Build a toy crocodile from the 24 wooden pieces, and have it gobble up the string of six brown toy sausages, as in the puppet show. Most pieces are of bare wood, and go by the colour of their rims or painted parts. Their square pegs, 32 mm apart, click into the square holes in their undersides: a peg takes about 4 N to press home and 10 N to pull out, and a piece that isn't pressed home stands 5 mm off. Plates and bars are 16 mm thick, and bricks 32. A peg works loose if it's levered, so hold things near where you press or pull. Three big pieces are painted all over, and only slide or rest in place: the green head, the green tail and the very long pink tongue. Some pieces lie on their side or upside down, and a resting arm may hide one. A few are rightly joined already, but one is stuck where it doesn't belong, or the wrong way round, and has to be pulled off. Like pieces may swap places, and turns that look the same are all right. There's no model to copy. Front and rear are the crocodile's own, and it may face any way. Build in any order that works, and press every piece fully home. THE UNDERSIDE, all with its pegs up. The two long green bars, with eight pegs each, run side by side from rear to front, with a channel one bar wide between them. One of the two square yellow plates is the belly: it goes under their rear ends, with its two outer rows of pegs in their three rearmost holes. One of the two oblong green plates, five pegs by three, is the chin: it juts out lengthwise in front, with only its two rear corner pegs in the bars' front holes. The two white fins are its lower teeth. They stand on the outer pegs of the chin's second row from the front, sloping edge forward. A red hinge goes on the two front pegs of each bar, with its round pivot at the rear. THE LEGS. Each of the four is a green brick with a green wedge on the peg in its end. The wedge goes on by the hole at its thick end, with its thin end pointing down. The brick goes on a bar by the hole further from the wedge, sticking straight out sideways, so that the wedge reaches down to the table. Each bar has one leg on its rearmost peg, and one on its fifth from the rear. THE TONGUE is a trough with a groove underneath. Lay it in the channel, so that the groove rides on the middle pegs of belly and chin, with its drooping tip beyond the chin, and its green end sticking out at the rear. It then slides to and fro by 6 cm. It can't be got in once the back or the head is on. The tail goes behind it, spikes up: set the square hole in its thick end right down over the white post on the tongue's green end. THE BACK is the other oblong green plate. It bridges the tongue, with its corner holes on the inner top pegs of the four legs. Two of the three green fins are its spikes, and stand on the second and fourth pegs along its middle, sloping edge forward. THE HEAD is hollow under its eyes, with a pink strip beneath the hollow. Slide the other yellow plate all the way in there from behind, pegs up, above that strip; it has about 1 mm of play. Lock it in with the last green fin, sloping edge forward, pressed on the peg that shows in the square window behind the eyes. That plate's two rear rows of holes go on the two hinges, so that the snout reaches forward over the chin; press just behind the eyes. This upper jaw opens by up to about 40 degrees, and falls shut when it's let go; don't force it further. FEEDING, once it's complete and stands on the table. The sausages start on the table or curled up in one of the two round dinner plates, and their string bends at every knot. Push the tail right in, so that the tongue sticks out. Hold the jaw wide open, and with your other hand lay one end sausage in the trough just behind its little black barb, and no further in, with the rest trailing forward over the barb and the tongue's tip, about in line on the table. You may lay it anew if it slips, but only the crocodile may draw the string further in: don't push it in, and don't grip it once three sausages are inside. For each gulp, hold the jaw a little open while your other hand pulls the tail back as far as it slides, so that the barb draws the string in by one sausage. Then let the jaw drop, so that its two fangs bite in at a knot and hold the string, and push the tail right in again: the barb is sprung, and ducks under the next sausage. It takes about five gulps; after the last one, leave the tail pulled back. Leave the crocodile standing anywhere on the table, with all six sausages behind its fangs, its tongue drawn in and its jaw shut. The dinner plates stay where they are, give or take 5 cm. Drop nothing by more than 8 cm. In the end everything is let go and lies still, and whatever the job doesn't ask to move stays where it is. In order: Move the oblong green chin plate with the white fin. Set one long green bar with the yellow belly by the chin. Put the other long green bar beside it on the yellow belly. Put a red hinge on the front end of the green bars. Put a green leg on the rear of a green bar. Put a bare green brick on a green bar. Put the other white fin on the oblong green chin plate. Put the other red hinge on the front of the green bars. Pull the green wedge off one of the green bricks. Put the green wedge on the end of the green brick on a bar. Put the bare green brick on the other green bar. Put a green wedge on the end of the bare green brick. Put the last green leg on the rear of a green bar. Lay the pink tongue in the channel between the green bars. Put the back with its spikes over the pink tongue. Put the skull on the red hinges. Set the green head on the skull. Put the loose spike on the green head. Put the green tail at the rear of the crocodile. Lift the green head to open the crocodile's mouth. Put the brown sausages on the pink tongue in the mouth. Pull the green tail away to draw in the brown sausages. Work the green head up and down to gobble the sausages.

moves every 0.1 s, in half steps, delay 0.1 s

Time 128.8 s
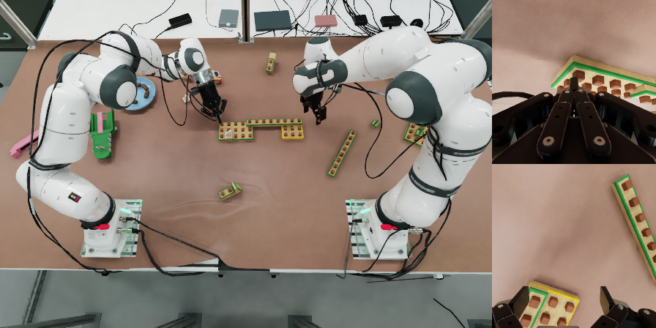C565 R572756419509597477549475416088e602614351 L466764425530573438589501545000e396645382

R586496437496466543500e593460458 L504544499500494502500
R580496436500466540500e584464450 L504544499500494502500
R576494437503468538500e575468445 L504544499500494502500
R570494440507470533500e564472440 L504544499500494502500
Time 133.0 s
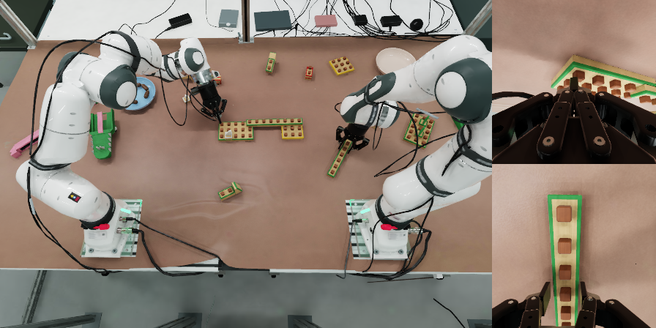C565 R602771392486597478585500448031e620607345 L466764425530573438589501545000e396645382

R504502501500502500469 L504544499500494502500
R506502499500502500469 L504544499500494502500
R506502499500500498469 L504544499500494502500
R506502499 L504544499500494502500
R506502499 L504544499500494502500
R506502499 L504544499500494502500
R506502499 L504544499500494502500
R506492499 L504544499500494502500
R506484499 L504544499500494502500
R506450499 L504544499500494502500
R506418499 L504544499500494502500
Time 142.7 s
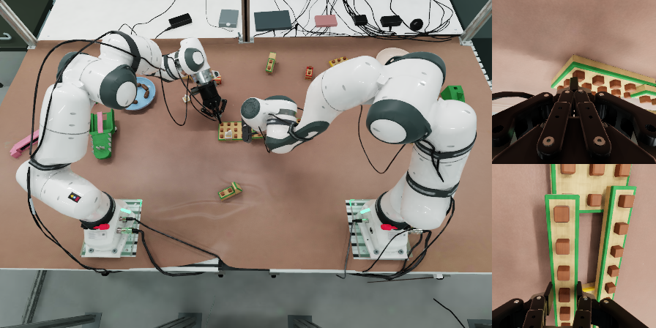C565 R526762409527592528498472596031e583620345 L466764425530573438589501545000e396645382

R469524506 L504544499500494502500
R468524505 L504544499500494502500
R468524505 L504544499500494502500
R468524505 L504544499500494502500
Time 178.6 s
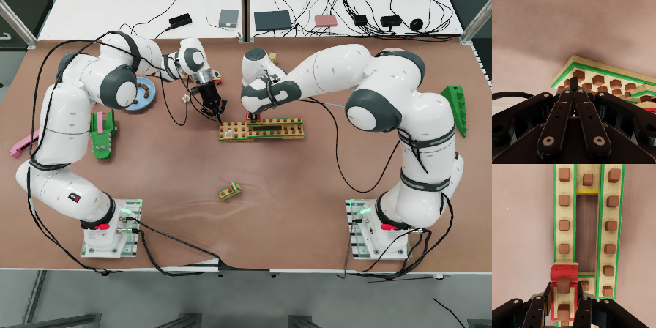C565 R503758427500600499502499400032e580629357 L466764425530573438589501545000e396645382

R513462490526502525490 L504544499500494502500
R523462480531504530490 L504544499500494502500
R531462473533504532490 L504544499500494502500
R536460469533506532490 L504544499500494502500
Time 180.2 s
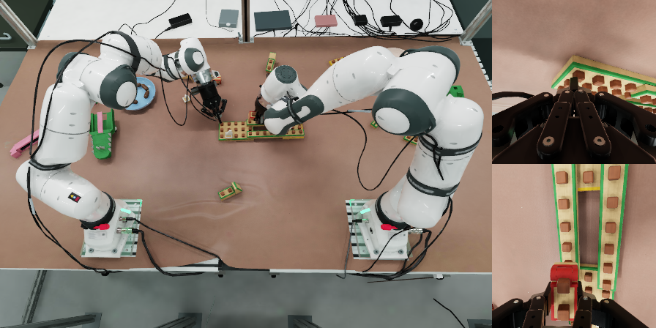C565 R506751424477595523497523403032e588619349 L466764425530573438589501545000e396645382

R497504505 L504544499500494502500
R497504505 L504544499500494502500
R495504505 L504544499500494502500
R495504505 L504544499500494502500
R495504505 L504544499500494502500
R495504505 L504544499500494502500
R495504505 L504544499500494502500
R495504505 L504544499500494502500
R497504505 L504544499500494502500
R496504503 L504544499500494502500
R498504502 L504544499500494502500
L504544499500494502500
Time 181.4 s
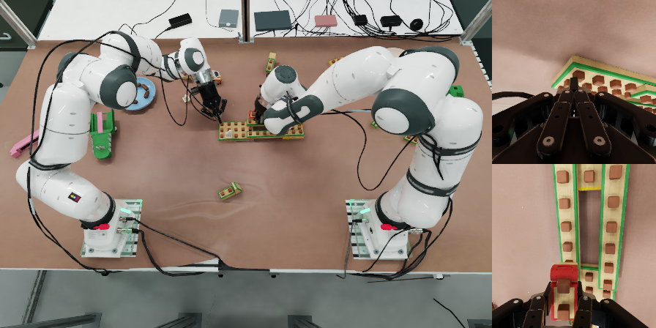C565 R506751425477595523497523403032e588619349 L466764425530573438589501545000e396645382

L504544499500494502500
L504544499500494502500
L504544499500494502500
L504544499500494502500
R502506498 L504544499500494502500
R502514498 L504544499500494502500
R504520497 L504544499500494502500
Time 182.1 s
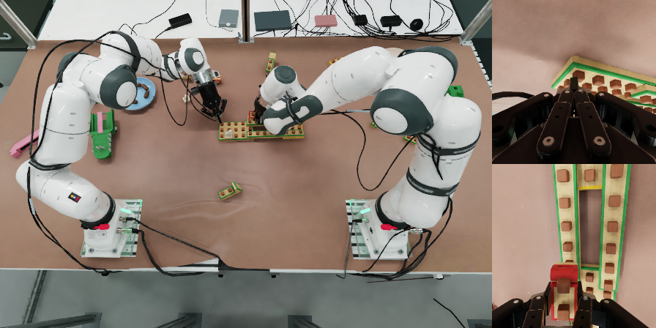C565 R506752425478595523497523403032e587619349 L466764425530573438589501545000e396645382

R504522497 L504544499500494502500
R502524498 L504544499500494502500
R502522498 L504544499500494502500
R502518498 L504544499500494502500
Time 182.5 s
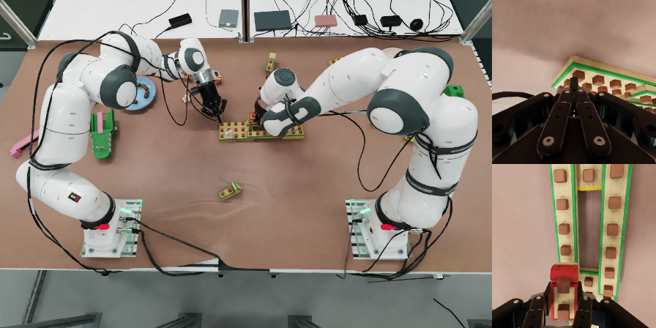C565 R506755425478595523497523403032e586620350 L466764425530573438589501545000e396645382

R500512498 L504544499500494502500
R500506498 L504544499500494502500
L504544499500494502500
L504544499500494502500
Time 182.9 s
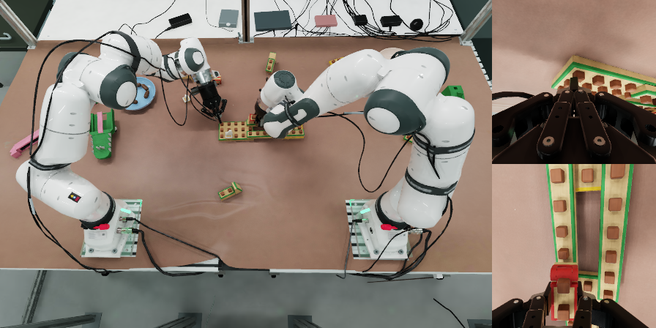C565 R506757425478595523497523403032e586621351 L466764425530573438589501545000e396645382

L504544499500494502500
L504544499500494502500
L504544499500494502500
L504544499500494502500
L504544499500494502500
L504544499500494502500
L504544499500494502500
R502506498 L504544499500494502500
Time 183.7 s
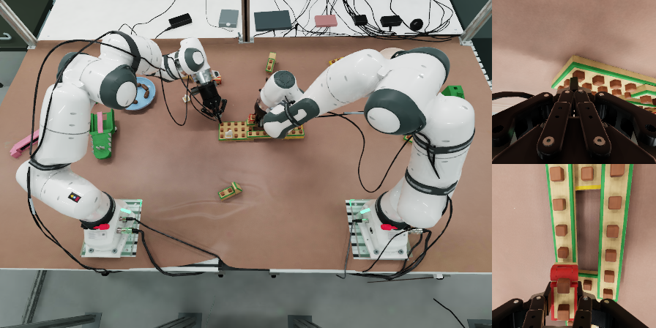C565 R506757425478595523497523403032e586621351 L466764425530573438589501545000e396645382

R502512498 L504544499500494502500
R501518496 L504544499500494502500
R503522495 L504544499500494502500
R504518497 L504544499500494502500
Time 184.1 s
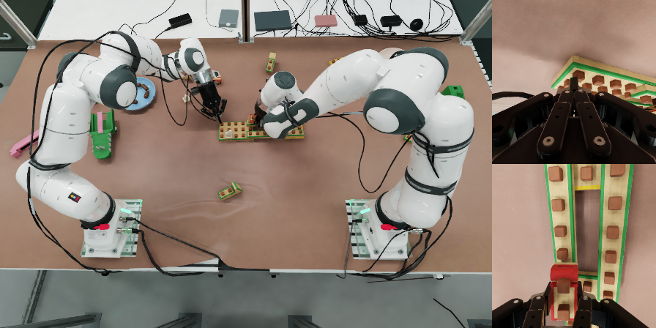C565 R506758425477595523497523403032e585622351 L466764425530573438589501545000e396645382

R502510498 L504544499500494502500
R500510500 L504544499500494502500
R497510505 L504544499500494502500
R493510507 L504544499500494502500
R490510512 L504544499500494502500
R486510514 L504544499500494502500
R484510516 L504544499500494502500
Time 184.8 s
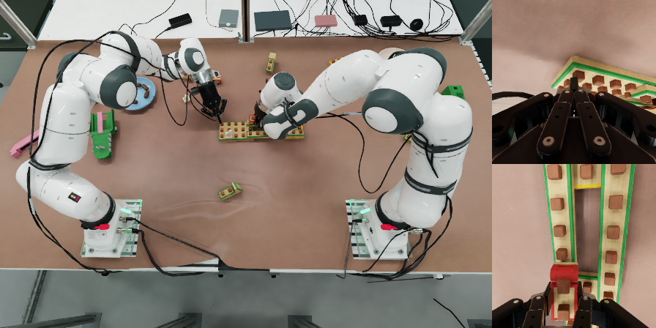C565 R505758425477594524497523403032e585623352 L466764425530573438589501545000e396645382

R484512516 L504544499500494502500
R484512518 L504544499500494502500
R490514514 L504544499500494502500
R492510511 L504544499500494502500
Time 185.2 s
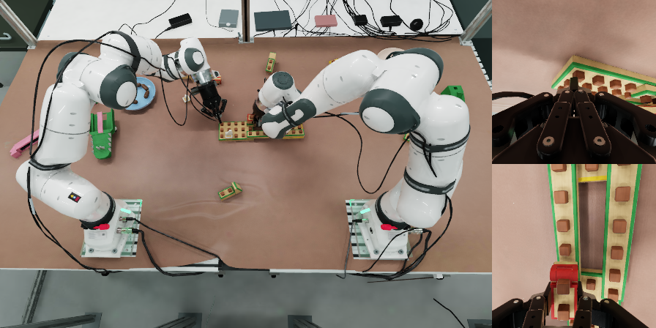C565 R504759426477594524497524403032e584623353 L466764425530573438589501545000e396645382

R492510511485498494490 L504544499500494502500
R494512513472494488490 L504544499500494502500
R494512513459492484490 L504544499500494502500
R494512513455492480490 L504544499500494502500
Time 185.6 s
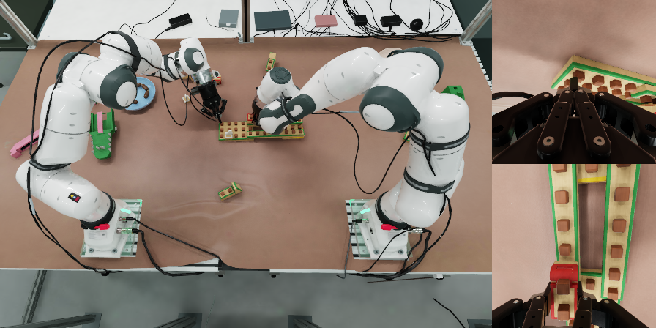C565 R504759427481597514499514401032e585625355 L466764425530573438589501545000e396645382

R495512509466494477490 L504544499500494502500
R497514507480494475490 L504544499500494502500
R496516503490496473490 L504544499500494502500
R498516502498496470490 L504542499500494502500
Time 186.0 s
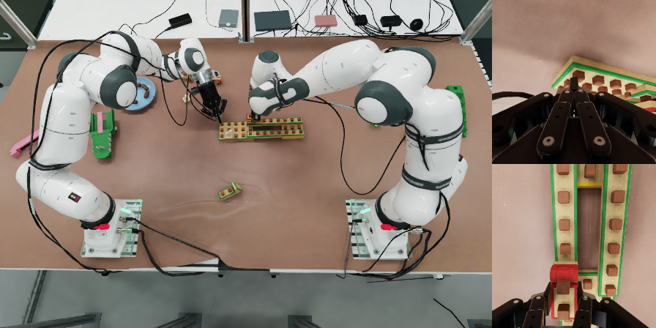C565 R503759427490599499501499400032e584628360 L466764425530573438589501545000e396645382

R500514502501498476490 L504542499500494502500
R500508502501498482490 L504542499500494502500
R500506502502500488490 L504542499500494502500
R500506502503500490490 L504542499500494502500
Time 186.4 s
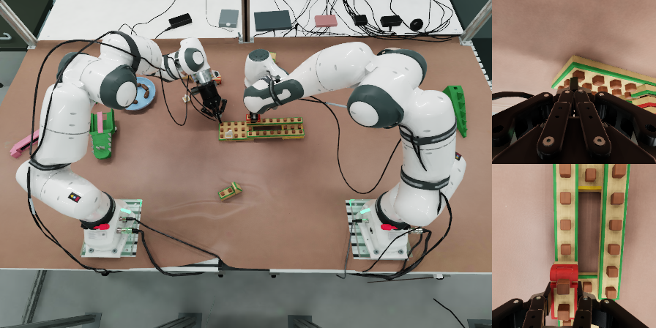C565 R503760427497600498502498400032e581631360 L466764425530573438589501545000e396645382

R500506502503500490490 L504542499500494502500
R500506502503500492490 L504542499500494502500
R500506502503500492490 L504542499500494502500
R502506502 L504542499500494502500
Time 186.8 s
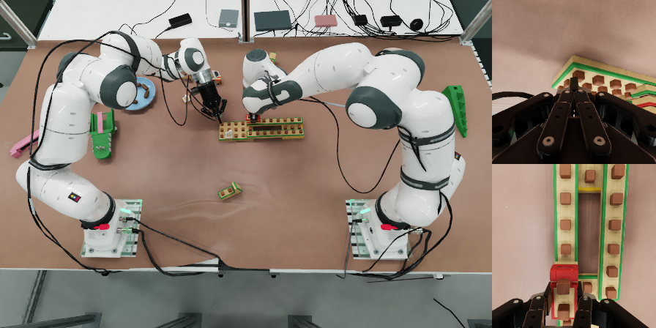C565 R503760427500600499502499400032e580631360 L466764425530573438589501545000e396645382

R502506502 L504542499500494502500
R500506502 L504542499500494502500
R500506502 L504542499500494502500
R500506502 L504542499500494502500
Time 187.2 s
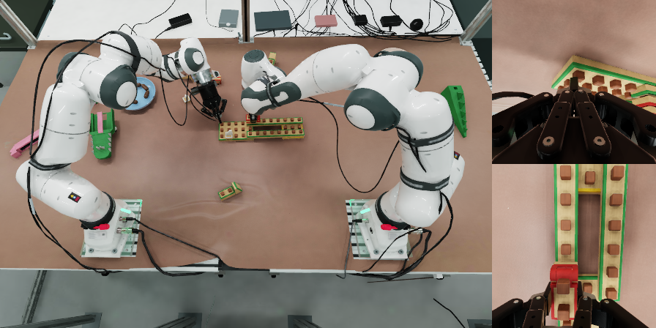C565 R503760427501600499502499400032e579632359 L466764425530573438589501545000e396645382

R502512500 L504542499500494502500
R502516498500498502490 L504542499500494502500
R505528495 L504542499500494502500
R507538493499498504490 L504542499500494502500
R509544491496498501490 L504542499500494502500
R511550490492498497490 L504542499500494502500
R512554488495498495490 L504542499500494502500
R512558486497498490490 L504542499500494502500
R514560484499498494490 L504542499500494502500
R514560484504500497490 L504544497500494502500
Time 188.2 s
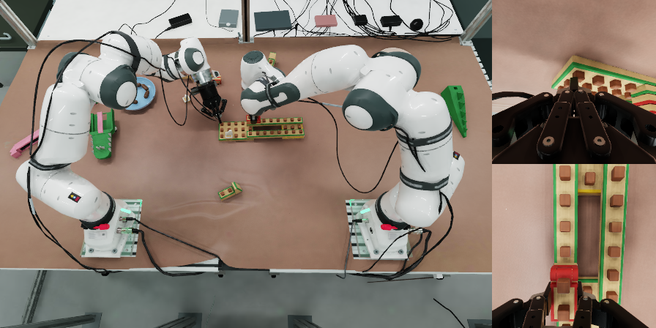C565 R504762427503600499502499400032e578632360 L466764425530573438589501545000e396645382

R514560484498500502490 L504542499500494502500
R514560484495500507490 L504542499500494502500
R514560484495500505490 L504542499500494502500
R514560484496500501490 L504542499500494502500
R508546489 L504542499500494502500
R505530493499500504490 L504542499500494502500
R500516498 L504542499500494502500
R494502501501500506490 L504542499500494502500
R494500501501500506514 L504542499500494502500
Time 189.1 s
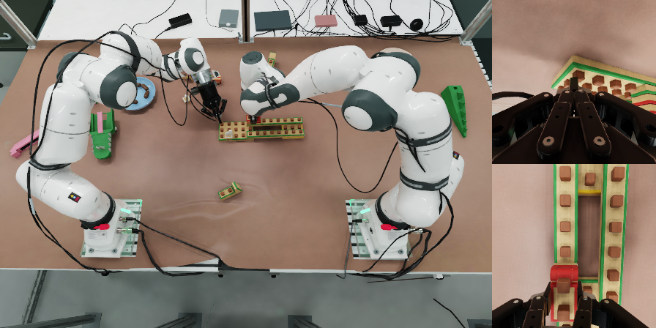C565 R504762427503600499502499400032e578632359 L466764425530573438589501545000e396645382

R494498501501500506512 L504542499500494502500
R494488501501500506512 L504542499500494502500
R496476501501500506506 L504542499500494502500
R496454501501500506500 L504542499500494502500
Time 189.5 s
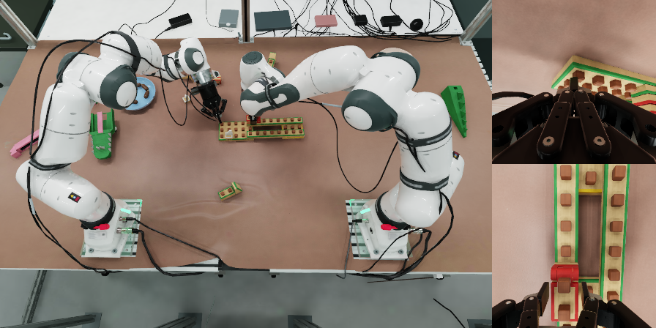C565 R503762427503600500502500400044e578632359 L466764425530573438589501545000e396645382

R498436498 L504542499500494502500
R507406495499500504540 L504542499500494502500
R519384491499500504540 L504542499500494502500
R531364490498500502540 L504542497500494502500
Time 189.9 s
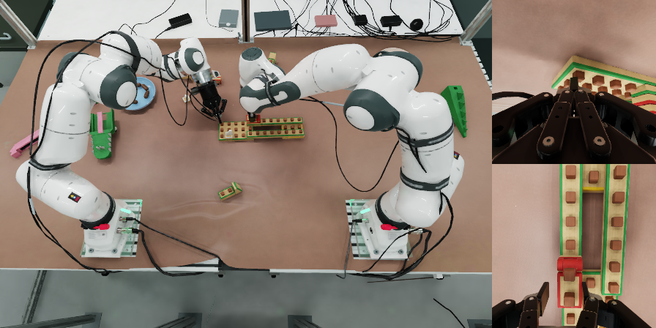C565 R502755429501600501502501400057e580630358 L466764425530573438589501545000e396645382

R541354488498500502531 L504542497500494502500
R540390484496498503519 L504542497500494502500
R534432483496498503506 L504542497500494502500
R530470482 L504542497500494502500
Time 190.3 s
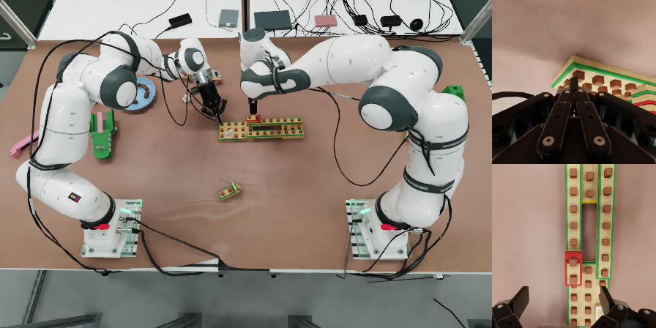C565 R503737429500600501501501400088e585624354 L466764425530573438589501545000e396645382

R526492482 L504542497500494502500
R524496484 L504542497500494502500
R520492487 L504542497500494502500
R517488490 L504542497500494502500
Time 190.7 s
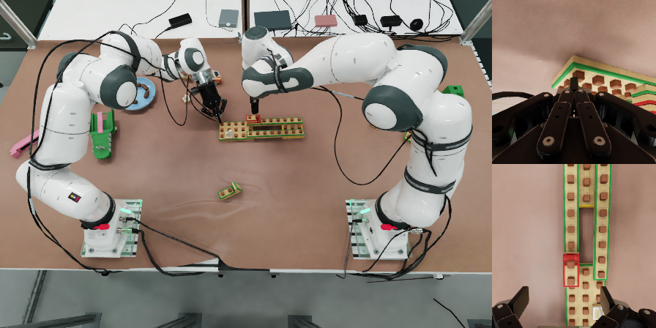C565 R505738428502600500501500400088e586622353 L466764425530573438589501545000e396645382

R511484490 L504542497500494502500
R503486492 L504542497500494502500
R497492492 L504542497500494502500
R493500493 L504542497500494502500
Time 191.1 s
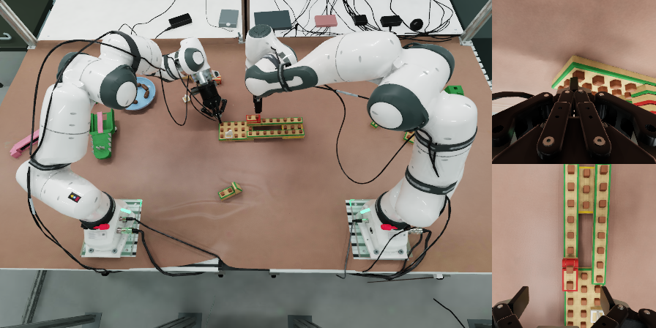C565 R508736428501600500503500400088e588621353 L466764425530573438589501545000e396645382

R492504497 L504542499500494502500
R492506501 L504542497500494502500
R493506505 L504542499500494502500
R495504505 L504542497500494502500
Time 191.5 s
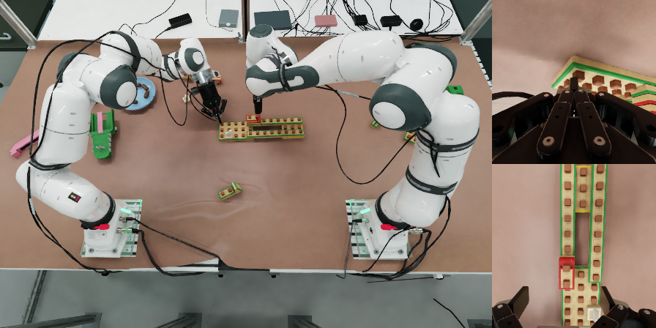C565 R507736427500600499503499400088e589620352 L466764425530573438589501545000e396645382

R495506505 L504542499500494502500
R497506505 L504542497500494502500
R496506503 L504542497500494502500
R496506503 L504542497500494502500
R496504503 L504542499500494502500
R496502503 L504542497500494502500
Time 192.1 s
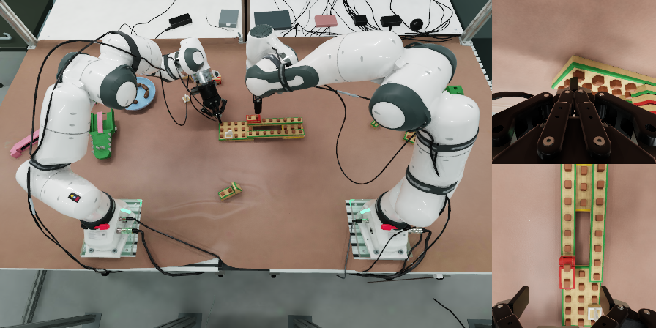C565 R507736427500600499503500400088e588620352 L466764425530573438589501545000e396645382

R496500503 L504542497500494502500
R496498503 L504542497500494502500
R496498503 L504542497500494502500
R496498503 L504542497500494502500
L504542497500494502500
L504542497500494502500
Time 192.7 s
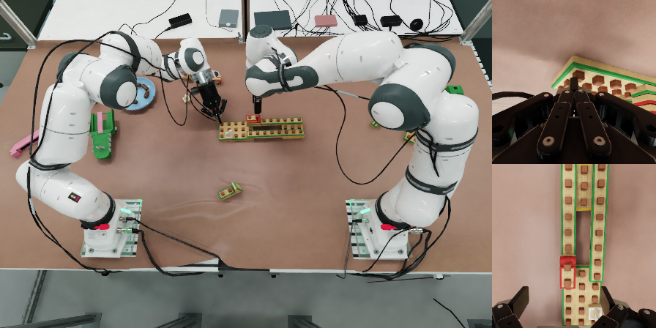C565 R507736427499600500503500400088e588621353 L466764425530573438589501545000e396645382

L504542497500494502500
L504542499500494502500
L504542497500494502500
L504542497500494502500
L504542497500494502500
R503500504502498498500e498502500 L504542497500494502500
R503502520504492497500e495506507 L504542497500494502500
R504508544508482497500e488516516 L504542497500494502500
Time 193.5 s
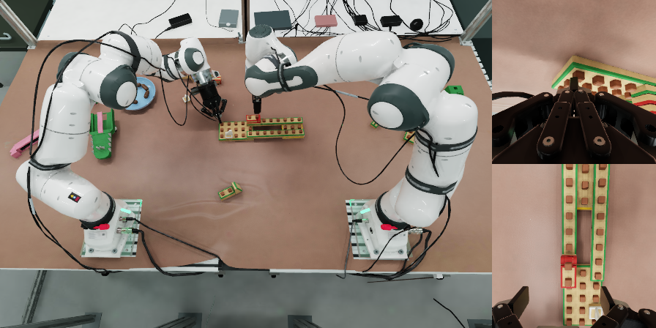C565 R506736428499600500503500400088e588621353 L466764425530573438589501545000e396645382

R506514574511472494500e482526527 L504542499500494502500
R511522607517460494500e477538540 L504542497500494502500
R517530635523452489500e471550549 L504542497500494502500
R520536657526444486500e467562555 L504542497500494502500
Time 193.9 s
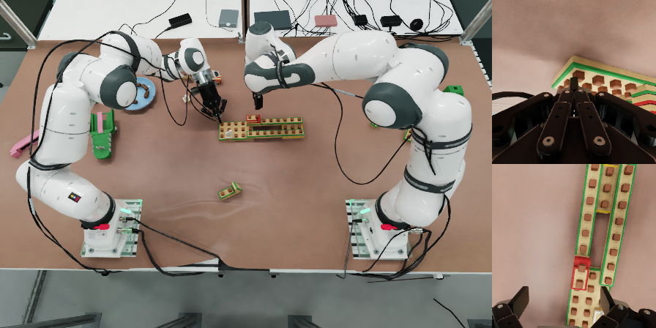C565 R507738438499600504521504402088e586625357 L466764425530573438589501545000e396645382

R524538668530438482500e466570559 L504542499500494502500
R527540674531432479500e469578563 L504542497500494502500
R529540676531428475500e471584563 L504542497500494502500
R533538675530426471500e475588562 L504542497500494502500
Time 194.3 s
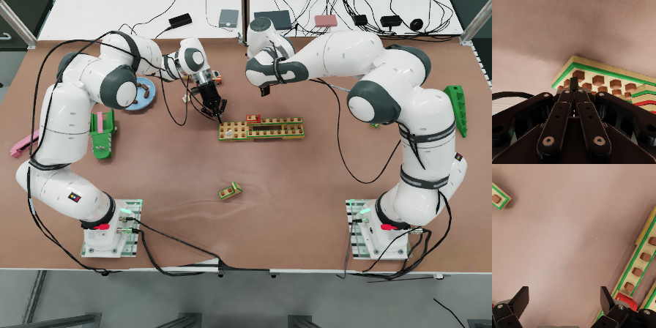C565 R511744461503599516552512415088e582634366 L466764425530573438589501545000e396645382

R536536671528426470500e476590560 L504542497500494502500
R535534663528428468500e482590555 L504542499500494502500
R536530650527432466500e485588551 L504542499500494502500
R534526637525438466500e488584544 L504542497500494502500
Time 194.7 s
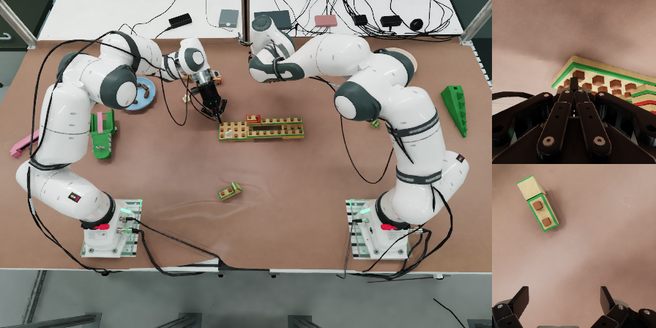C565 R518751483508596528580511441088e580646374 L466764425530573438589501545000e396645382

R529522619522444469500e491576536 L504542497500494502500
R525514602520452471500e492566529 L504542497500494502500
R520508582519460475500e495552521 L504542497500494502500
R511500561516472482500e496536513 L504542497500494502500
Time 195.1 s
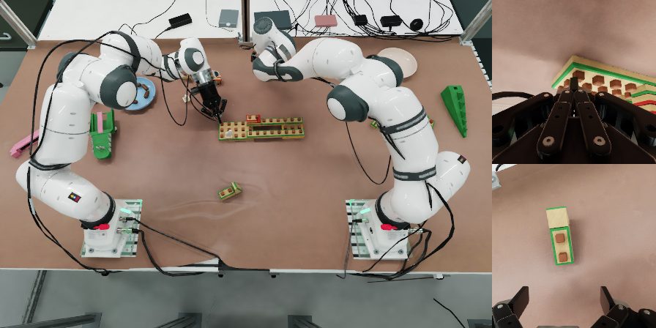C565 R523755496511592536593503463088e580655379 L466764425530573438589501545000e396645382

R504494540512482488500e495520507 L504542497500494502500
R500488528511488490500 L504542499500494502500
R499484520511492492500 L504542497500494502500
R501484518509494493500 L504542497500494502500
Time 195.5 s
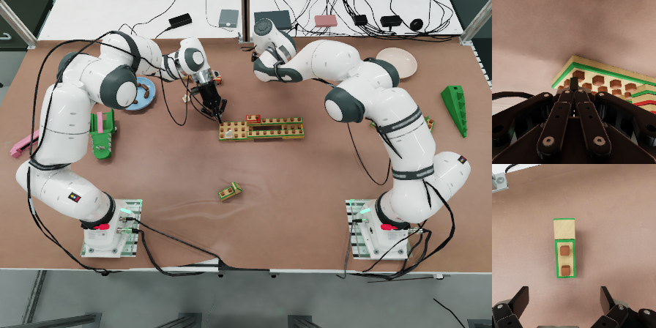C565 R523756499511592538595501469088e580659381 L466764425530573438589501545000e396645382

R502486516509494493500 L504542497500494502500
R502488516509494493500 L504542499500494502500
R502490512507496495500 L504542497500494502500
R501494508506498497500 L504542497500494502500
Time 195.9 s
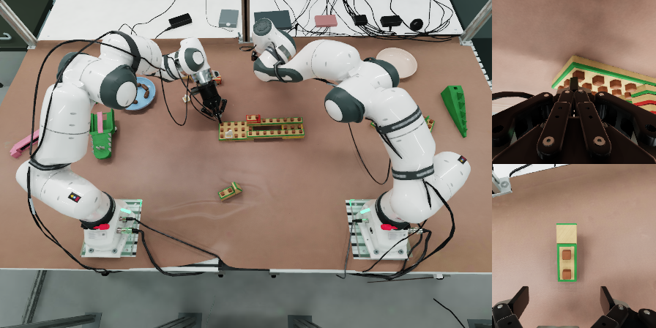C565 R523755501512590541596500471088e580659381 L466764425530573438589501545000e396645382

R501498504 L504542497500494502500
L504542499500494502500
L504542497500494502500
L504542497500494502500
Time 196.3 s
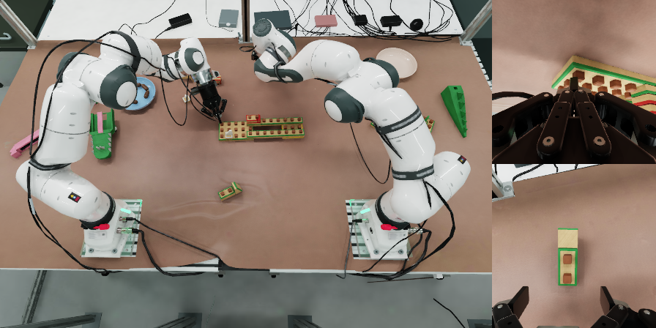C565 R523755502513590542596500472088e579659380 L466764425530573438589501545000e396645382

L504542497500494502500
L504542497500494502500
L504542497500494502500
R505520507500502500469 L504542497500494502500
R506540517500502500469 L504542497500494502500
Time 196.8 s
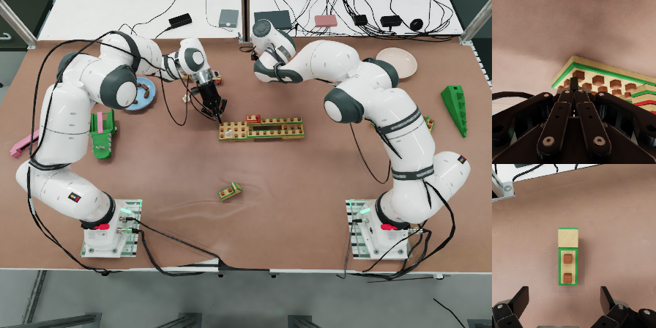C565 R523755502513590542596500471087e579660381 L466764425530573438589501545000e396645382

R508558525500500500471 L504542497500494502500
R507566535500500502487 L504542497500494502500
R505560536 L504542497500494502500
R503550536 L504542497500494502500
